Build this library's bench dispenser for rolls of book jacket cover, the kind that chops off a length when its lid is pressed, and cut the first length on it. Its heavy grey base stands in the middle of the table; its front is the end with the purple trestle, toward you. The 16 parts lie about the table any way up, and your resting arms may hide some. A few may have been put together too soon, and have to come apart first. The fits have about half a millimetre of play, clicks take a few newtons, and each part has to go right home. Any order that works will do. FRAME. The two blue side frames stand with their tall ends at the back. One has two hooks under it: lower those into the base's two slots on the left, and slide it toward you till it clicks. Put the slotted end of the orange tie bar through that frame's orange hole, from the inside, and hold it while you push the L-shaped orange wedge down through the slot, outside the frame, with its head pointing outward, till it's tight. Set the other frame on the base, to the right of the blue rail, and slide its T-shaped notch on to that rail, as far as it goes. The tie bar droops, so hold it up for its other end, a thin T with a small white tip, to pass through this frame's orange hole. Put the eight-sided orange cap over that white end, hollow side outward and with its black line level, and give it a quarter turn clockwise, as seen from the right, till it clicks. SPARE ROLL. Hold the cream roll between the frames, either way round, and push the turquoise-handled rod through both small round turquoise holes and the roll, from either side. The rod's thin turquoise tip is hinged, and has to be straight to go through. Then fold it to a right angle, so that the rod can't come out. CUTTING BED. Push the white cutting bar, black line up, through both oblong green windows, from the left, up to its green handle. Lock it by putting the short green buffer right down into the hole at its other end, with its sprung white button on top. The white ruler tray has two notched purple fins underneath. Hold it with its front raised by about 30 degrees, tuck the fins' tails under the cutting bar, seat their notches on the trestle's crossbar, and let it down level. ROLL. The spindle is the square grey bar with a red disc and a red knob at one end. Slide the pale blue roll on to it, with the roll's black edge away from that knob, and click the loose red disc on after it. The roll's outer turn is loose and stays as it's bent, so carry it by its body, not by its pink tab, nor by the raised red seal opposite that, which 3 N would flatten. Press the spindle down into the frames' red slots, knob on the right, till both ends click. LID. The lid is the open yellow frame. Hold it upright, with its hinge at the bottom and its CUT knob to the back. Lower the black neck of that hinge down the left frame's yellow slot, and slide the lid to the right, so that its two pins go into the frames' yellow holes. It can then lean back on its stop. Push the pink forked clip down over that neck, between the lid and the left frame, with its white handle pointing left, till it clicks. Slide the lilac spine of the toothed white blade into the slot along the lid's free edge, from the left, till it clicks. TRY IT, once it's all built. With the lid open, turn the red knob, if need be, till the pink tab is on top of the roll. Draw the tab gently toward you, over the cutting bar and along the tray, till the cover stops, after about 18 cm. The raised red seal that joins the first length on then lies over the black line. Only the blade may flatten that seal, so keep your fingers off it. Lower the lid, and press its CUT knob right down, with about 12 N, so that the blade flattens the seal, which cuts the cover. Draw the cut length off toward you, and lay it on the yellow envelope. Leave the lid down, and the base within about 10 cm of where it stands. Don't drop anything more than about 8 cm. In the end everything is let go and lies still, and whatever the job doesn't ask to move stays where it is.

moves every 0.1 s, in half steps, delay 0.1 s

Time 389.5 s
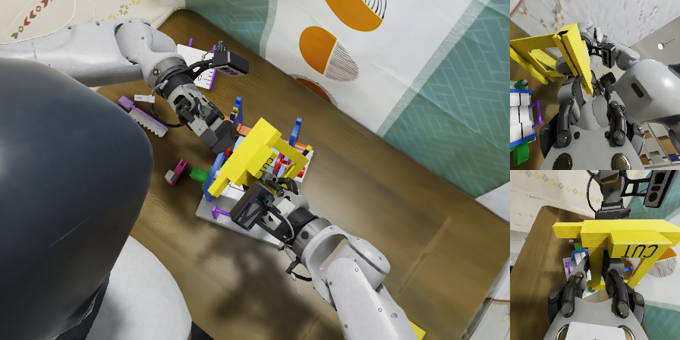C571 R498714324436529571560462570022e561677204 L489697332557488419453414479035e384682355

R481492494509488498490
R488496497507492500490 Le497518490
R489496498507494500490 Le497520490
R486496498506492498490
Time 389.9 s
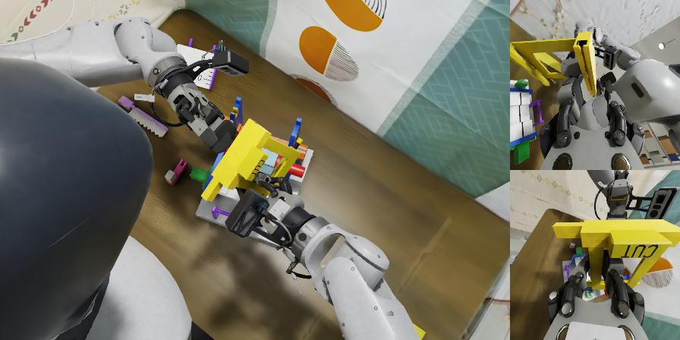C571 R496713323432526568555458572022e561678205 L489697332558488419453414479035e384683354

R484494495506490498490
R485494496509490498490
R492496499506494498490
R496498501
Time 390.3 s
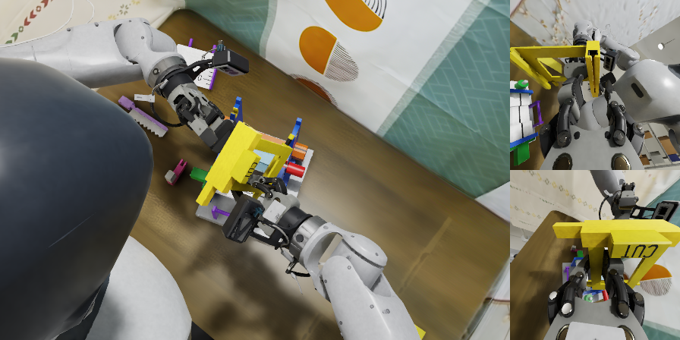C571 R493712322428524565551454573021e561679206 L489697332558488419453414479035e383684354

hold
hold
hold
L509498486
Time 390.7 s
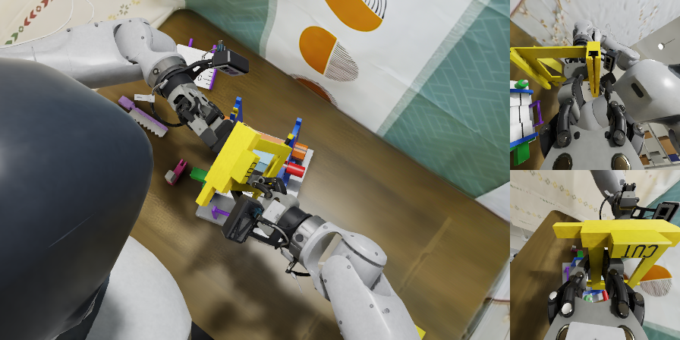C571 R493712322428524565550454573022e561679206 L489697332558488419453414479035e384684353

L517498472501502502500
L512496473
L512496479
L512496483
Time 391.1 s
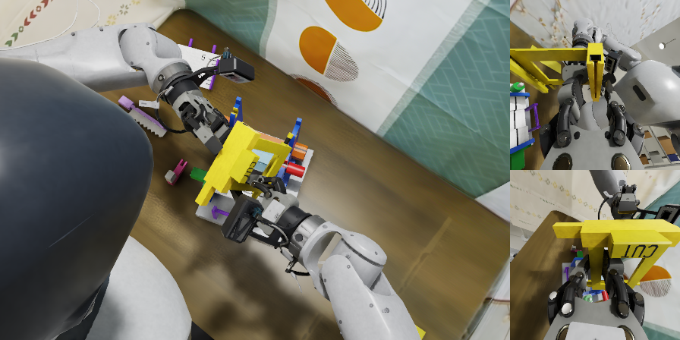C571 R493712322428524565550454573022e561679206 L492697328557489419454414479035e385685353

L511496482e507516492
L509498486e506518491
L508496487
L506496491
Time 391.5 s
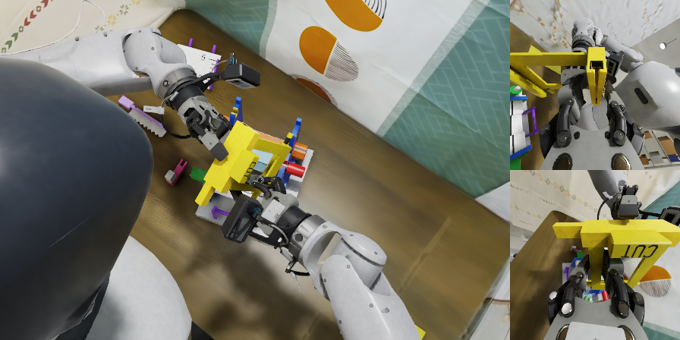C571 R493712322428524565550454573022e561679206 L494697325557490419454414479035e385687352

L506496491
L506496488
L504498489
L502500493500502500464e502512493
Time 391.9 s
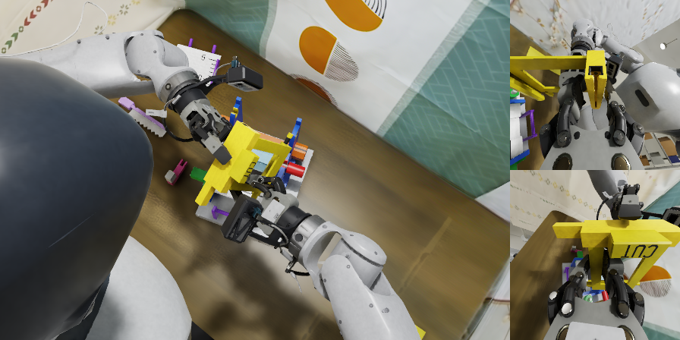C571 R493712322428524565550454573022e561679206 L495696323557489419453414479035e386687352

L500500497500500500464e502512493
L501498502499500498479
L500498500499500498479
L500498500500500500479
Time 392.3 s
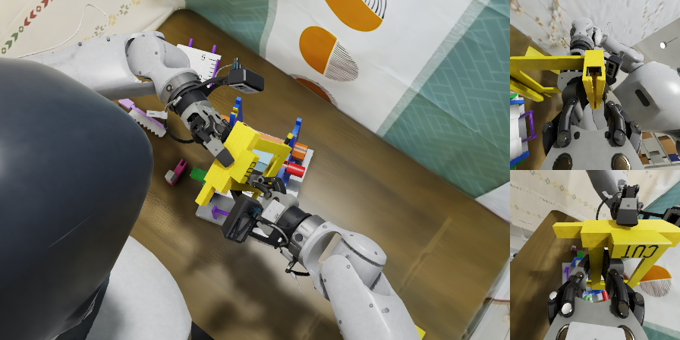C571 R493712322428524565550454573022e561679206 L495696323556489418453414479022e386689351

L500498500
L501500502
L501500502
hold
R500500500500500500514
R500500500500500500511
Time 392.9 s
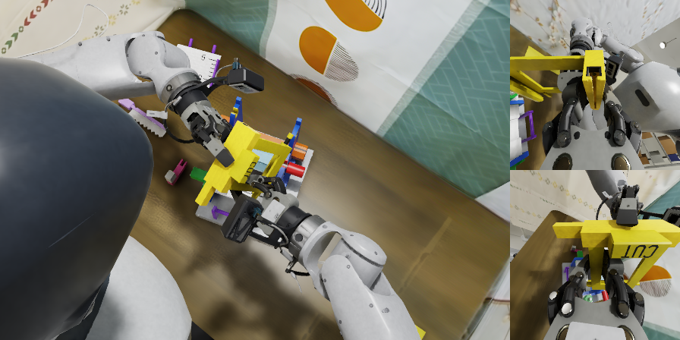C571 R493712322428524565550454573022e561679206 L495696323556489418453414479022e386689351

R500500500500500500509
hold
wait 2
R513498490
R524494479
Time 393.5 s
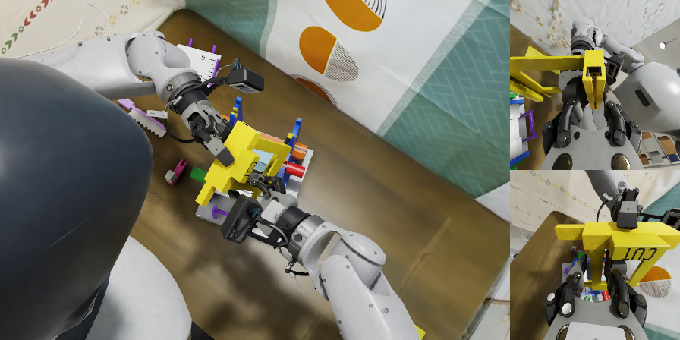C571 R493712321428524565550454573031e561677205 L495696323557490418454414479022e386689351

R540490467
R550486457
R559508475502506499500 L502494506496490501490
R560528497504512499500 L505488514493480500490
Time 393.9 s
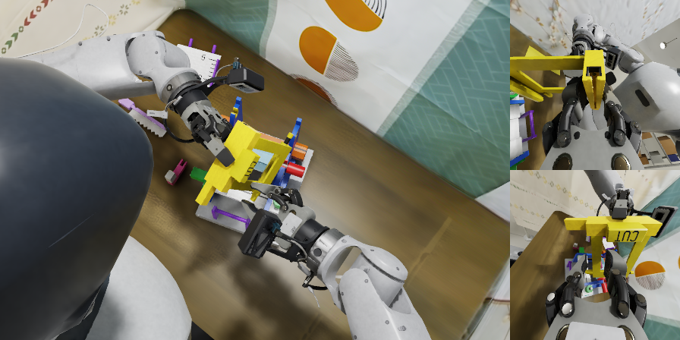C571 R502709315428523566551452572031e561673199 L496695324559488420454414479022e385689351

R562542506503514500500 L504492519492476503490e459510486
R561546504503516500500 L504492519492476503490e460510483
R562546506503516500500 L502490519491476502490
R561548504501518502500 L502492519491476502490
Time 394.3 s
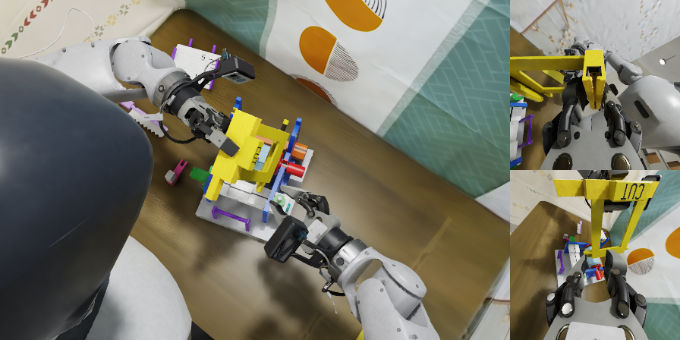C571 R515717317436520574558450564031e560673197 L497692328572485433459412476022e378690349

R562546506501520502500 L503494518491476502490
R558546504501520502500 L503496518490476503490
R559546505500522503500 L503498518491476504490
R561546504498522504500 L504498519492474503490
